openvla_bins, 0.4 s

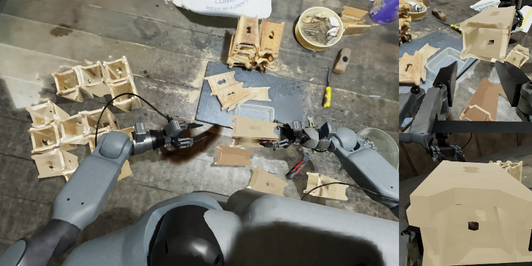R 219 2 801, -99 -9 10, 12 -89 44, 74. L 11 -7 767, 91 -17 38, 32 85 -41, 45. Camera 1069, 3 -21 -98

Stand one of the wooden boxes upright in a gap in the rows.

88 133 114 135 99 130 82 121 145 112 129 145 152 112
